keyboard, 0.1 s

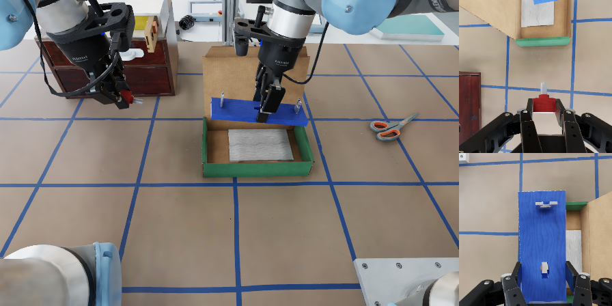R 76 401 470, -17 98 -8, -6 8 100, 62. L -212 366 463, 19 97 17, 5 16 -99, 36. Camera 577, 2 76 65, 100 -2 0

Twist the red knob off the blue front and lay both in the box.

R> d2 f10 w1 l1 x40 L> r1 x36
